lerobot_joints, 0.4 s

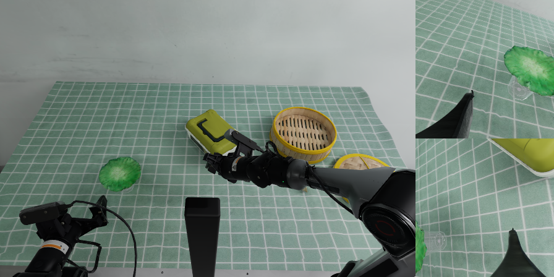R joints 42 93 -49 2 8 55, 307 -23 106, 49 46 -74, -8 -82 -57, 39. L joints 1 0 -1 3 27 -18, 171 307 130, 92 3 -39, 12 -97 22, 100. Camera -128 -4 739, 65 1 -76, 1 -100 1
{"right_j1.pos": 41.8, "right_j2.pos": 92.8, "right_j3.pos": -49.1, "right_j4.pos": 1.6, "right_j5.pos": 7.8, "right_j6.pos": 54.5, "right_grip.pos": 39, "left_j1.pos": 0.5, "left_j2.pos": 0.1, "left_j3.pos": -0.7, "left_j4.pos": 3.5, "left_j5.pos": 26.7, "left_j6.pos": -17.8, "left_grip.pos": 100}

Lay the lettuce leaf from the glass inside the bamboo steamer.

{"right_j1.pos": 56.7, "right_j2.pos": 106.6, "right_j3.pos": -52.1, "right_j4.pos": 2.1, "right_j5.pos": -21.6, "right_j6.pos": 78.0, "right_grip.pos": 40, "left_j1.pos": 0.5, "left_j2.pos": 0.1, "left_j3.pos": -0.7, "left_j4.pos": 3.5, "left_j5.pos": 26.7, "left_j6.pos": -17.8, "left_grip.pos": 100}
